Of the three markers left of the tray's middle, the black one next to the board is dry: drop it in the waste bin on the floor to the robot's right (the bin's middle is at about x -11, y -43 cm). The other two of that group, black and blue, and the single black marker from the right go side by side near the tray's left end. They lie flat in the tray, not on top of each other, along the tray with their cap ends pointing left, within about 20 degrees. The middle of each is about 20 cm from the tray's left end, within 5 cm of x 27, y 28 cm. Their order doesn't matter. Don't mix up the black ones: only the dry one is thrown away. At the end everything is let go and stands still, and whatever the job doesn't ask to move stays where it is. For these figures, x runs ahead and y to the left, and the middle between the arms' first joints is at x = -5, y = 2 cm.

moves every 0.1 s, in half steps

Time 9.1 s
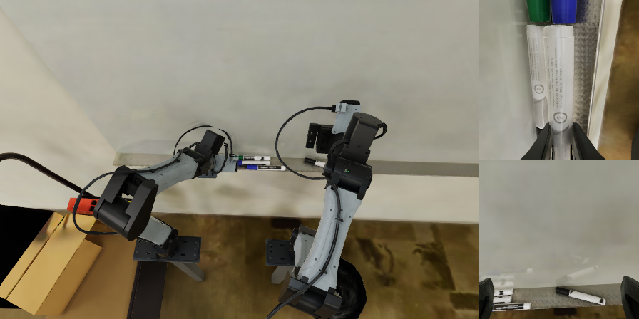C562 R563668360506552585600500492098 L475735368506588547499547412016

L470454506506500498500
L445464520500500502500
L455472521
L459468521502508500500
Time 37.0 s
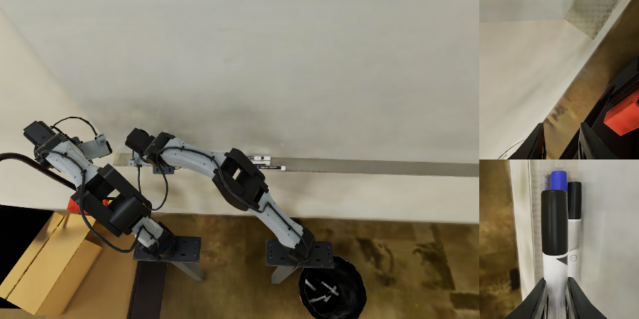C562 R435728370484589542502457590016 L375709361479588543542548423028

R478528504 L492484505
R482530503 L496490504
R482530503 L498496502
R480526505
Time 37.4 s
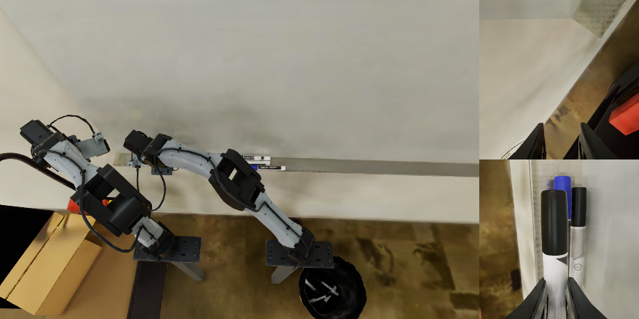C562 R433731370485590542502458591016 L374707362479587545541550424028

R480526505
R480524503
R482520503
R484514503
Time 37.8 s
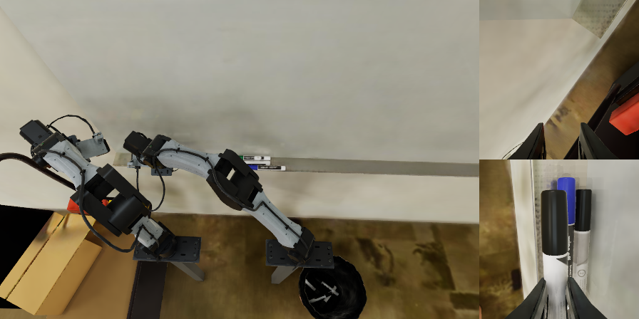C562 R433733371486590542502458591016 L374707362479587545541550424028

R484512501
R484510501
R484510501
R490510501
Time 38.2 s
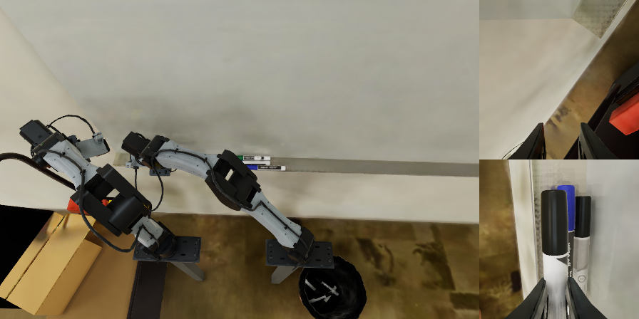C562 R431734371486589542503458590016 L374707362479587545541550424028

R496508500
hold
hold
hold
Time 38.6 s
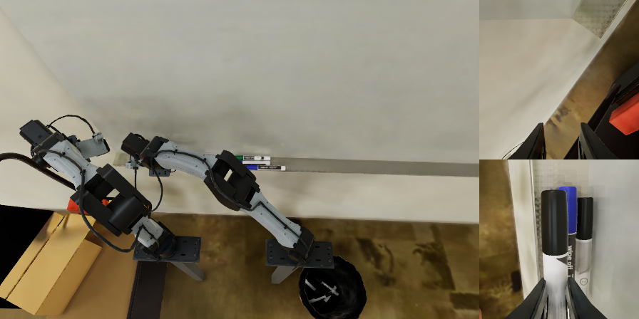C562 R431735371486589543503457590016 L374707362479587545541550424028

hold
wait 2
R500510504
R500518506
R502522506
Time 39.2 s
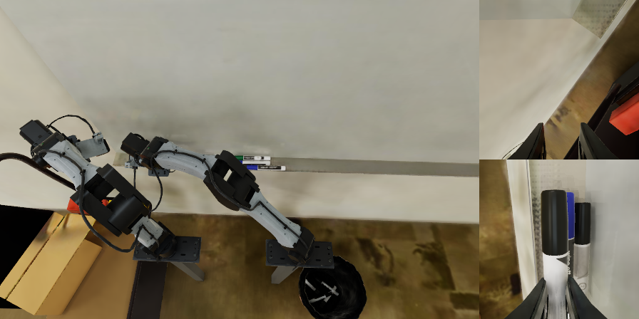C562 R430735372485589544504456590016 L374707362479587545541550424028

R508524505
R510526505
R513526507
R515530507
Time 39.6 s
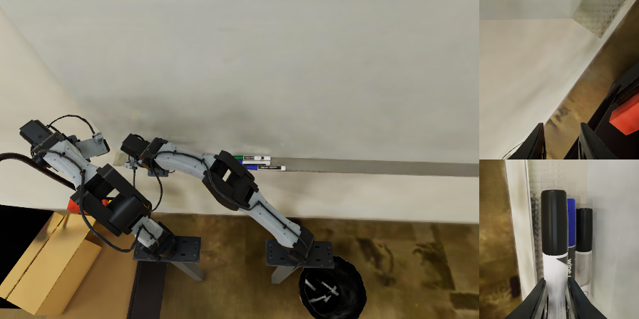C562 R429737372484588544504456590016 L374707362479587545541550424028

R515532507
R516530505498498494500
R518526503496498494500
R522524500495498492500
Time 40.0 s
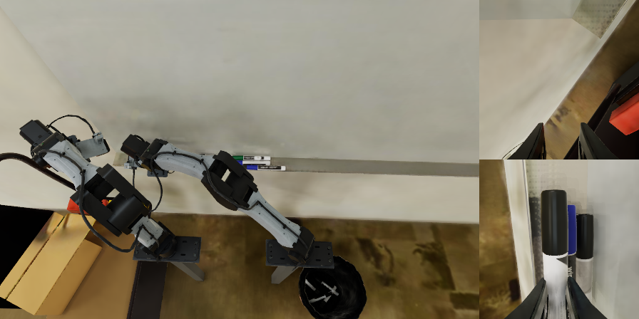C562 R428738373483588545505455589016 L374707362479587545541550424028

R522524500495498492500
R522524500495498492500
R522524500495498492500
R518518501496498494500
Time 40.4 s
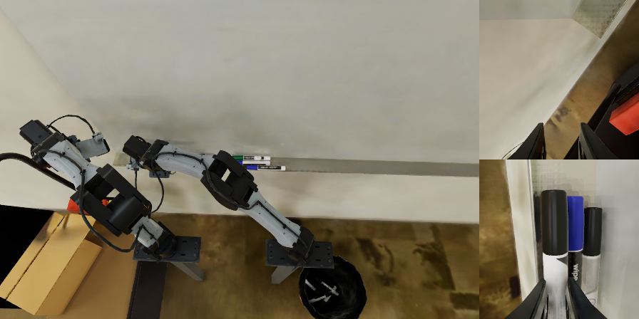C562 R429740373485589544504456590016 L374707362479587545541550424028

R512508501
R504502500
hold
R498496498
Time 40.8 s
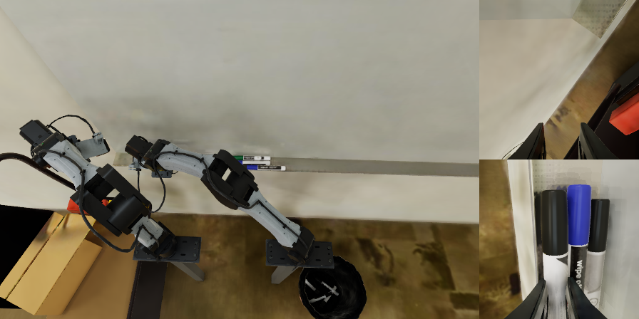C562 R431741373486589543502457590016 L374707362479587545541550424028

R498496498
R498496498
R500496500
R500496500
R500496500
R498494500
R498494500
R498494500
R498494500
R498494500
R498496500
R500496500
R500496500
R500496500
R500496500
R500496500500500500514
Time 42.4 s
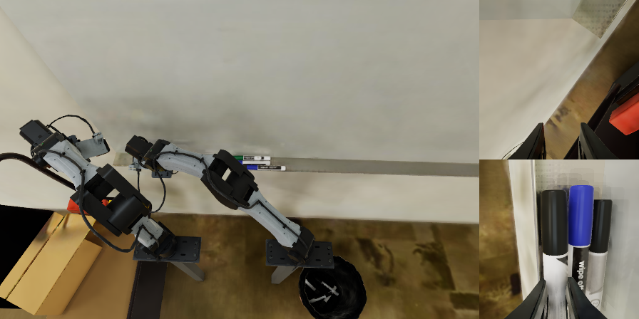C562 R431742373486589542502457590018 L374707362479587545541550424028

R500496500500500500508
R498496500
hold
hold
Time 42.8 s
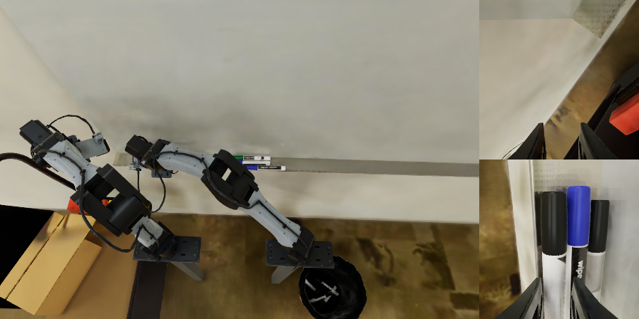C562 R431741373485589543503457590025 L374707362479587545541550424028

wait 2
R496488502502500502500
R496478502502500504500
R494464502504500506500
R496452502505500508500
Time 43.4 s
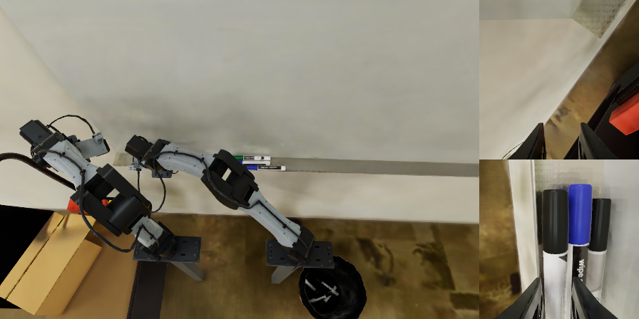C562 R431741373486590542502458591025 L374707362479587545541550424028

R498438500505500508500
R500428500507500510500
R504426498505500508500
R510432493504500506500
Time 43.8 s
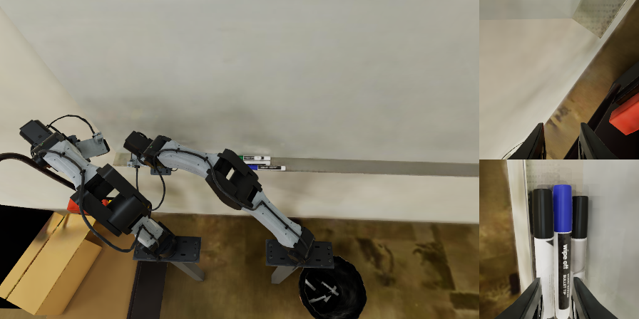C562 R432734372484589543503457590025 L374707362479587545541550424028

R534442504508500501500
R557446514512500499500
R557462516512500497500
R567478517514500495500
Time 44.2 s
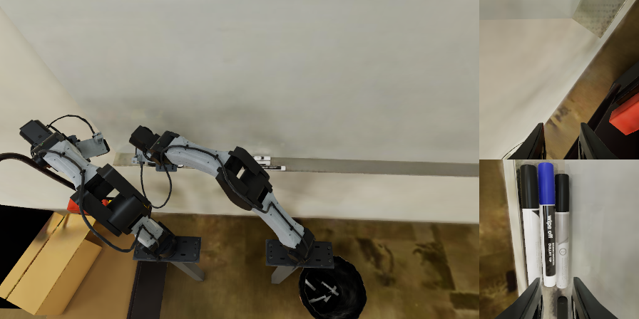C562 R438726373483587546504454589025 L374707362479587545541550424028

R579494509516500495500
R590502502517500491500
R594502499518500493500
R594504499520500493500
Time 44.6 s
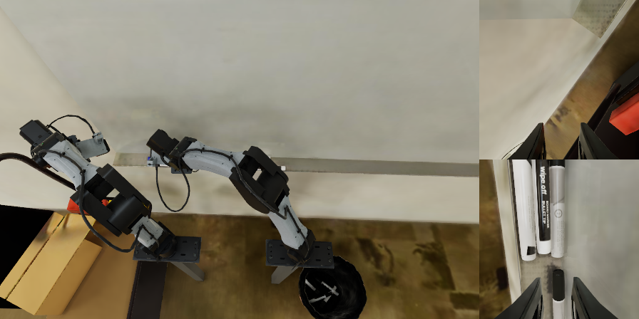C562 R451727372483584551503448586025 L374707362479587545541550424028

R596508495518500493500
R592516498516500493500
R584518500514502493500
R572518503514502493500
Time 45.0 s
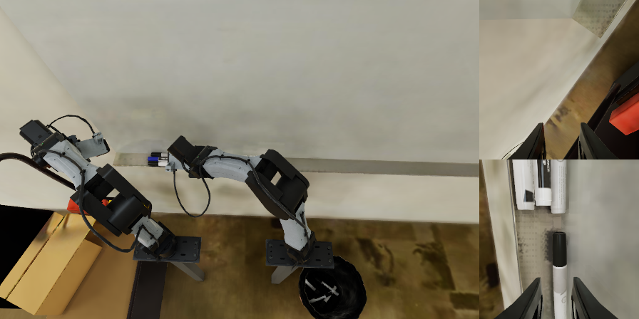C562 R464730371483581557503443582025 L374707362479587545541550424028

R562516502512500493500
R548512503510500493500
R535512508508500493500
R525512512508502495500
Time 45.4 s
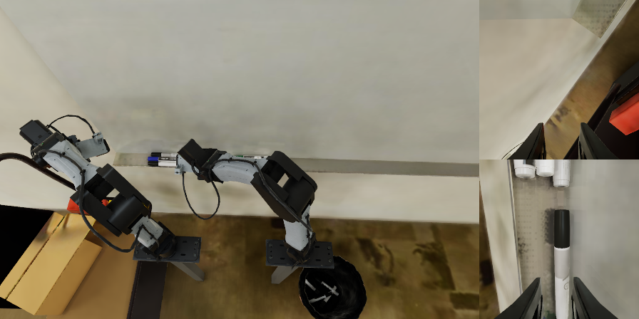C562 R469732371484579559502440580025 L374707362479587545541550424028

R521516515506502496500
R521518513504502496500
R521522513504502494500
R521528511502502494500
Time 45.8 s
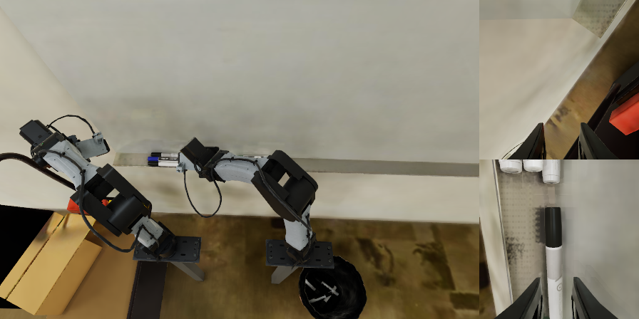C562 R470732374483577561503439579025 L374707362479587545541550424028

R521532509502502494500
R518532505499500492500
R518534499497500490500
R516532497497500492500
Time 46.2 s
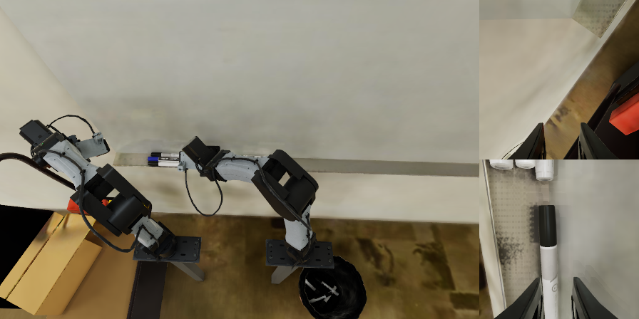C562 R471732375483577562503438578025 L374707362479587545541550424028

R516532497497502492500
R514532497497502492500
R514530497497502492500
R514526499498502494500
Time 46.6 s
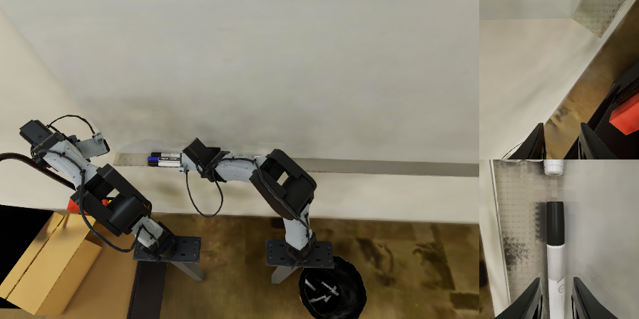C562 R471735374484578561502439579025 L374707362479587545541550424028

R510514501
R504504504
hold
hold
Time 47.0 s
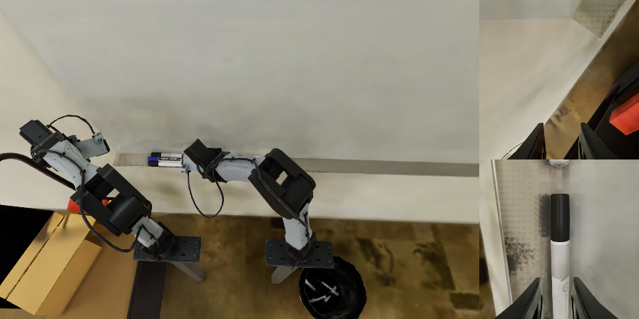C562 R472736374485578561502439579024 L374707362479587545541550424028

hold
hold
R501506508
R501514514
R503514512
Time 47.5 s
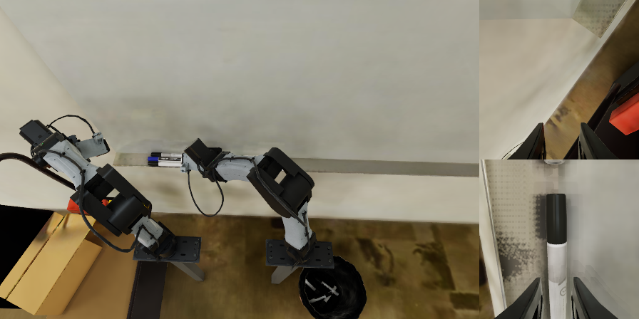C562 R473737376486578562502438579024 L374707362479587545541550424028

R501516510
R499514510500500502500
R497510508
R500512506
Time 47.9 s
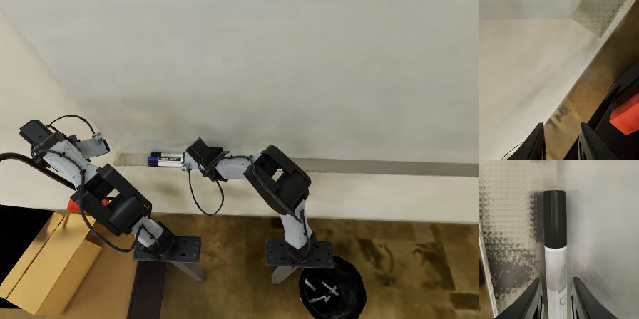C562 R473739378486577562503438578024 L374707362479587545541550424028

R498512506
R498510504
R498512504
R497512508
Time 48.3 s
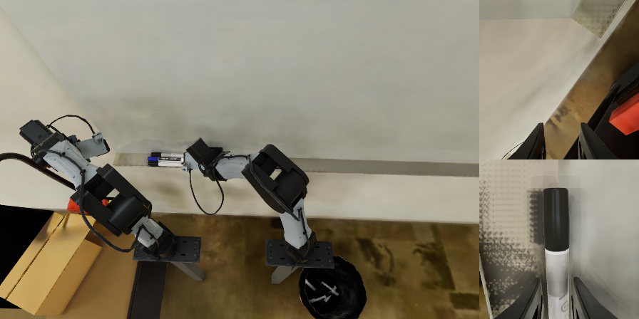C562 R473741379487577562503438578024 L374707362479587545541550424028

R496510506
R498508506
R498508506
R498508506
R498508506
R498508506
R498508506
R498508506
R498508506
R498508506498500502495
R498508506498500502495
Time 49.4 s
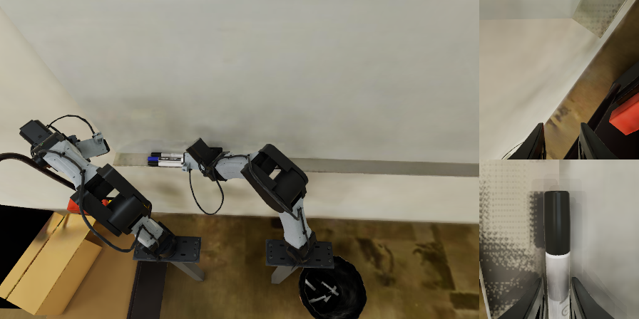C562 R473741379486577562502437578022 L374707362479587545541550424028

R500506504498500502490
R500504502498500502490
R500504500498500500492
R500504500498500500495
